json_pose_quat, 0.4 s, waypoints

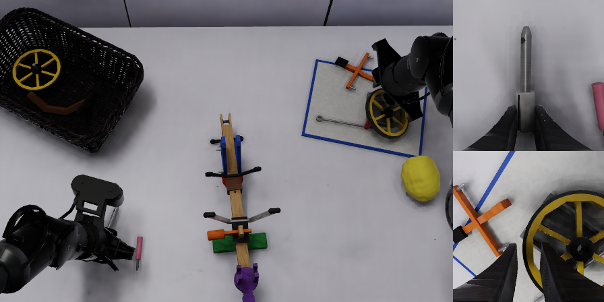R 534 -264 63, 30 7 -95, -85 -43 -30, 17. L 261 225 17, 21 -3 -98, -26 -97 -3, 13. Camera 28 14 931, 40 0 -92, 1 -100 0
{"right": {"position": [0.534, -0.264, 0.063], "rotation": [0.111, -0.837, 0.524, -0.111], "gripper": 0.017}, "left": {"position": [0.261, 0.225, 0.017], "rotation": [0.002, 0.985, -0.132, 0.108], "gripper": 0.013}}

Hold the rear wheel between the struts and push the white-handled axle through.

{"right": {"position": [0.538, -0.262, 0.052], "rotation": [0.110, -0.838, 0.523, -0.112], "gripper": 0.016}, "left": {"position": [0.258, 0.227, 0.013], "rotation": [0.001, 0.987, -0.124, 0.098], "gripper": 0.000}}
